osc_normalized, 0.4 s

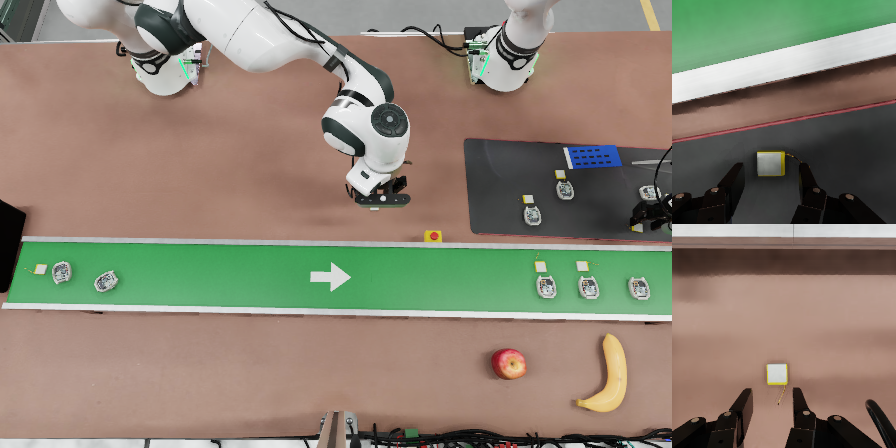R 432 115 77, 0 0 -100, 1 -100 0, 38. L 500 828 35, -1 -1 -100, -23 -97 1, 50. Camera 859 22 1055, -33 -1 -94, 0 100 -2

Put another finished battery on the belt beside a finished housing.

[0.002, -0.002, 0.000, 0.000, 0.000, 0.000, 0.15, 0.002, 0.000, -0.058, 0.000, 0.000, 0.000, -0.09]
